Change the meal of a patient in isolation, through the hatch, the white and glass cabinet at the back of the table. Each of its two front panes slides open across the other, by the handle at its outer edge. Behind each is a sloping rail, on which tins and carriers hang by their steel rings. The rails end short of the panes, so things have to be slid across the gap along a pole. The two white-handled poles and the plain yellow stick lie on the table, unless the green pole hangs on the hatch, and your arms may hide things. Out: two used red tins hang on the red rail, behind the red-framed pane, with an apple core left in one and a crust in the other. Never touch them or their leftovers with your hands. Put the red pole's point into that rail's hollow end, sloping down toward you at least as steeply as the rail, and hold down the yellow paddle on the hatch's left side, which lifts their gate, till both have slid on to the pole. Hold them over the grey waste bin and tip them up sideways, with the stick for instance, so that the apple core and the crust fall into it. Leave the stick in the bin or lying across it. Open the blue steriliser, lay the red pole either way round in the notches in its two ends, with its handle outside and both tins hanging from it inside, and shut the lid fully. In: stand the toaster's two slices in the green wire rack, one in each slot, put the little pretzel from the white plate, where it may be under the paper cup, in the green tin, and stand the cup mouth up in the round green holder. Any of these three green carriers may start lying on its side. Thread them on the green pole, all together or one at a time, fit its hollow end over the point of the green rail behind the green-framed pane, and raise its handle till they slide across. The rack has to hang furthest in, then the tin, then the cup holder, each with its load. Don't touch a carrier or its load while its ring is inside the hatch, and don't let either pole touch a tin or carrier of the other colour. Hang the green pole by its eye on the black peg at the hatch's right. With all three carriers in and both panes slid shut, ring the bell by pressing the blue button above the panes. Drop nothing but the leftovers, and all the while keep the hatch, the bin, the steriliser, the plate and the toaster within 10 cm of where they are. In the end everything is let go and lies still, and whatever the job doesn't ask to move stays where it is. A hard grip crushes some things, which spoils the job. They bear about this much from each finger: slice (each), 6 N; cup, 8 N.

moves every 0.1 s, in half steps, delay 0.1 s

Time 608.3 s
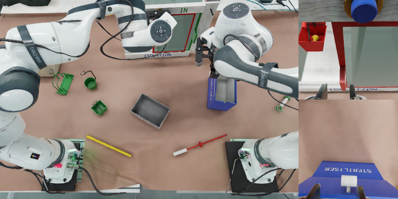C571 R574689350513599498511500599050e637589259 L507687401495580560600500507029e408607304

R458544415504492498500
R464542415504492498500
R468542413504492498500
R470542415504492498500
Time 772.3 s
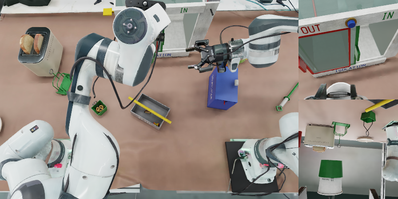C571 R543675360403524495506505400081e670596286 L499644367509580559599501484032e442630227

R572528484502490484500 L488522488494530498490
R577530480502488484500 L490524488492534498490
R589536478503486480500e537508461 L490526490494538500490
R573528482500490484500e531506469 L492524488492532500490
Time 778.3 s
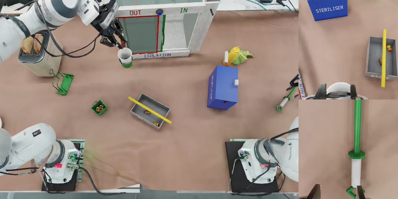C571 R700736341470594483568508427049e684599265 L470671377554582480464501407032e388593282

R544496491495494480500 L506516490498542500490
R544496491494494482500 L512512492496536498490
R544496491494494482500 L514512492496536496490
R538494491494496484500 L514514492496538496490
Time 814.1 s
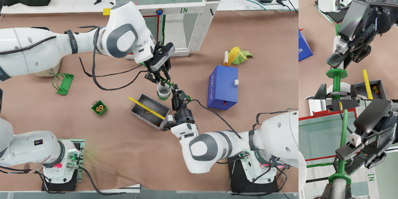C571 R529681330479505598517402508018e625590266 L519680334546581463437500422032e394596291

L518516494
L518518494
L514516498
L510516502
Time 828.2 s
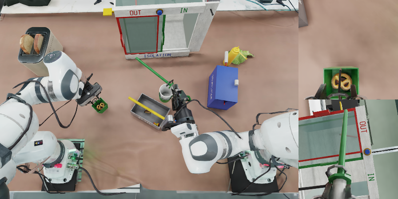C571 R529681330479505598517402508018e625590266 L430721326516598486431501428032e401598233

L554404570502494510490
L562410580498492508490
L570418586496492508490
L574424588494494506490
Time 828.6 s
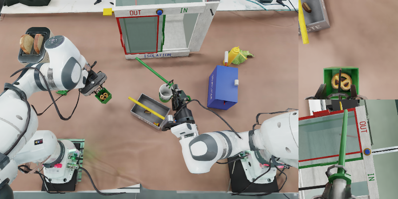C571 R529681330479505598517402508018e625590266 L438707336515598491431504427032e403598233

L578428590492494506490
L578426590490494504490
L580424590490492504490
L577422592492492504490
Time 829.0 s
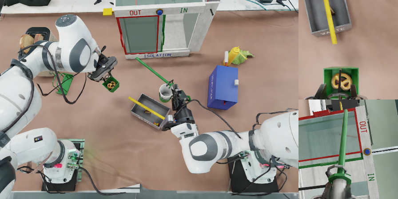C571 R529681330479505598517402508018e625590266 L450697349515599491432503426032e403595246

L577422592492492504490
L579420592494494504490
L582420590494494504490
L584418590492492502490
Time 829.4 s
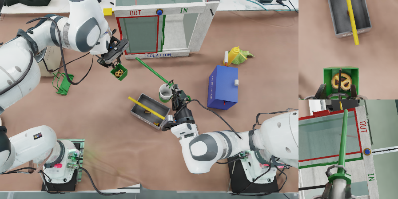C571 R529681330479505598517402508018e625590266 L462687362513599491434502425032e399592264

L580436560492492500490
L573456532492492498490
L554476509492494498490
L540490489496496504490
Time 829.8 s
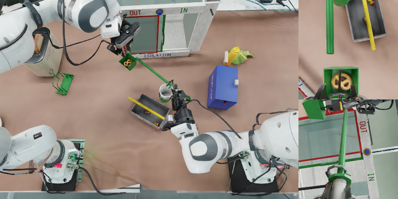C571 R529681330479505598517402508018e625590266 L474678370516598489435502424032e391593283

L529494481500496508490
L521494481502496510490
L514492484504496510490
L506494492504496510490
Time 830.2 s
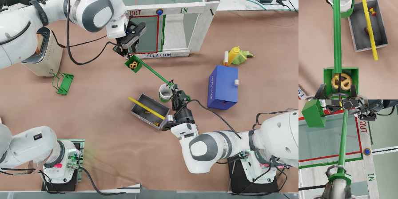C571 R529681330479505598517402508018e625590266 L480678367518597487435502424032e390594287

L502494496504494510490
L502494496504494510490
L504496494504494510490
L506496494504496510490
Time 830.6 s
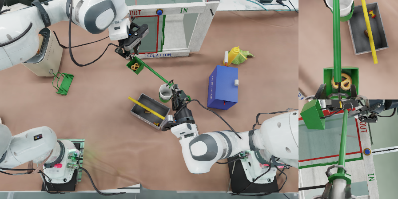C571 R529681330479505598517402508018e625590266 L482678365518598486435501424032e390594287

L504496498504496510490
L500496502504496510490e508500500
L496496504504494508490e508500500
L494494506504494508490
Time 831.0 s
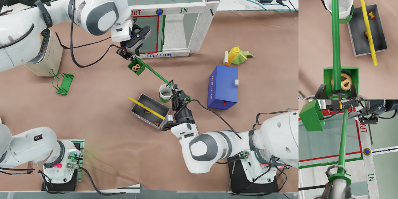C571 R529681330479505598517402508018e625590266 L484678364517598487434501425032e391594286

L492494508504494508490
L492494508504494508490
L492494506504496508490
L494494504502498506490
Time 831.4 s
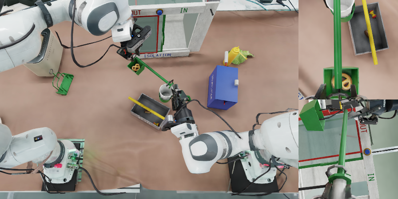C571 R529681330479505598517402508018e625590266 L484678364516598488435501424032e391594287

L496496502
hold
hold
hold
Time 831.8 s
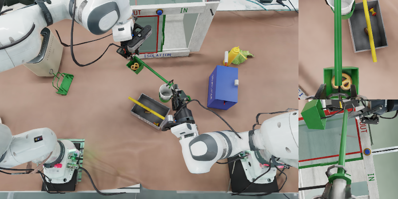C571 R529681330479505598517402508018e625590266 L483677365513599489436500423032e391594287

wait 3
L504504498
L506508496
L508508496
L508510496
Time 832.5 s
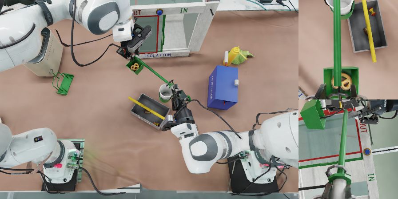C571 R529681330479505598517402508018e625590266 L483678365513598488436500423032e391594287

L508510498
L506510498
L506508500
L504506502
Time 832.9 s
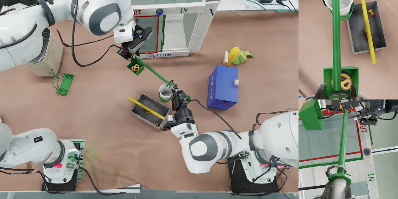C571 R529681330479505598517402508018e625590266 L484679364513598488436499424032e391595288

L504504502
L504504502
L504504502
L504504502
L502504502
L500504500
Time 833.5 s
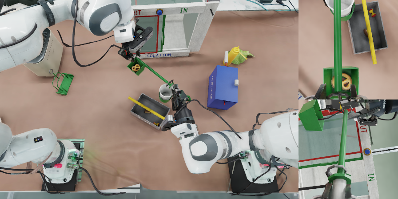C571 R529681330479505598517402508018e625590266 L484679364513598488436499423032e391595288

L498504500
hold
hold
hold
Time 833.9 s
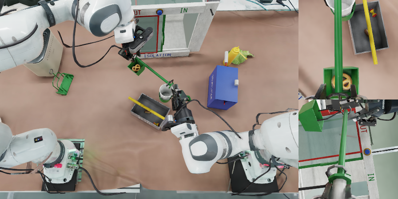C571 R529681330479505598517402508018e625590266 L484679364514598488436500423032e391595288

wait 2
L502500496
L508500494
L516500488
L523502481
L541504467
L553506455
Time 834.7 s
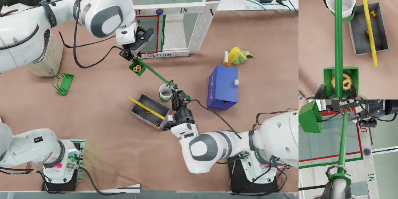C571 R529681330479505598517402508018e625590266 L486679362513598489436500423032e392595288

L563508448
L570510444
L570510446
L565510452
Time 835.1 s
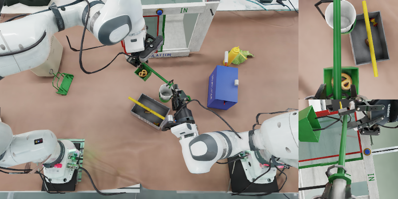C571 R529681330479505598517402508018e625590266 L494680355512599490436500423032e394595287

L553508465
L545506471
L541504479
L537500481
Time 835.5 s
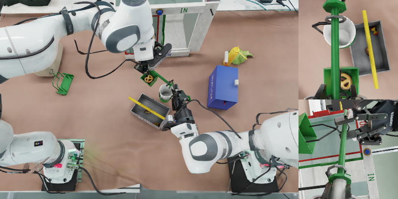C571 R529681330479505598517402508018e625590266 L501682349512599490436500423032e395596289

L534498485
L530496487
L528496491
L526496491
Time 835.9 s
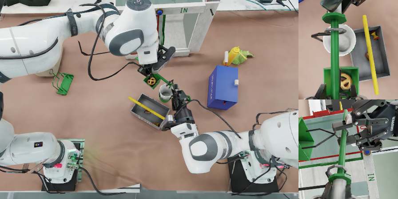C571 R529681330479505598517402508018e625590266 L505683346512599490436500423032e396596290

L526498491
L526498491
L522498495
L518496496
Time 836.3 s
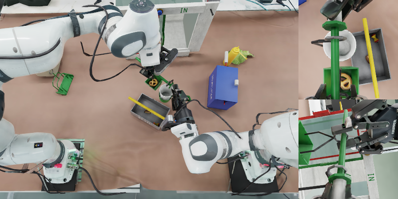C571 R529681330479505598517402508018e625590266 L507683344512599490436500423032e396597291

L514496500
L512496502
L512496502
L512496502
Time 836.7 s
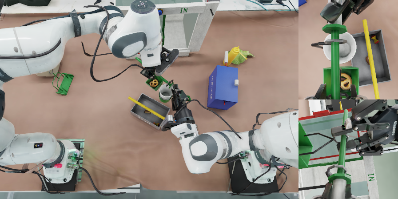C571 R529681330479505598517402508018e625590266 L508683344513599490436500423032e397597291

L510496502
L506498500
hold
hold
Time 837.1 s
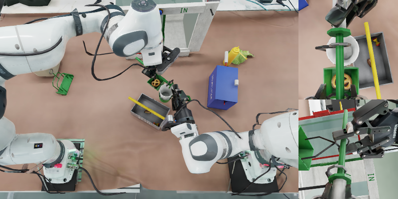C571 R529681330479505598517402508018e625590266 L509683344514598489436500423032e397598293

L494498498
L494496498
L496496500
L496498500
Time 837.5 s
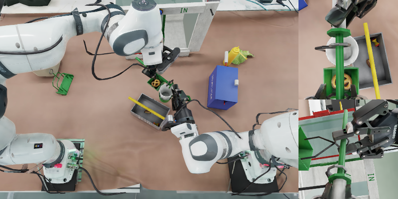C571 R529681330479505598517402508018e625590266 L509683344514598488436499423032e397598294

hold
hold
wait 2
L496500500502498500523
L496500500502498500523
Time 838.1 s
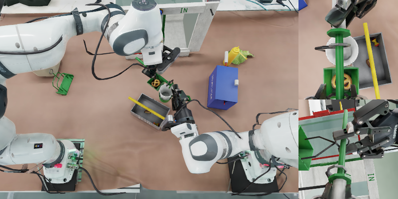C571 R529681330479505598517402508018e625590266 L509683344514598488436499423032e397598294

L496500500502500500523
L496500500502500500516
hold
hold
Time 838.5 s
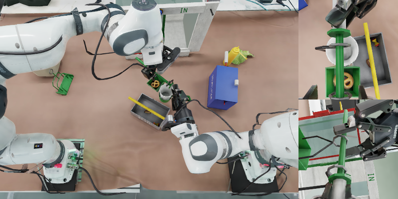C571 R529681330479505598517402508018e625590266 L509682344514598488436500423055e397598294

L496502500
L496504500
L498504500
hold
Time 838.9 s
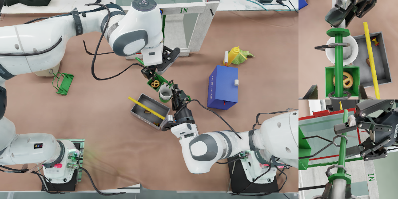C571 R529681330479505598517402508018e625590266 L509682344513599489436500423055e397598293

hold
hold
hold
hold
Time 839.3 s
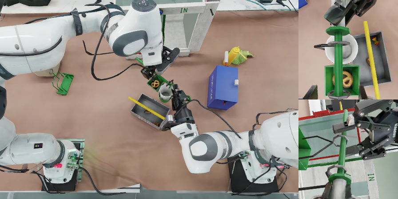C571 R529681330479505598517402508018e625590266 L509683344513599489436500423055e397598293

L500480500
L496462502
L486422506
L476384505496500500500
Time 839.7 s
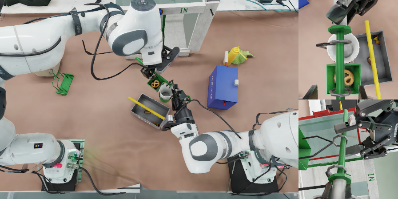C571 R529681330479505598517402508018e625590266 L508681345513599490437501422055e397597292

L450398505496498500500
L428428504496496500500
L408466503496496500500
L396490505498494502500
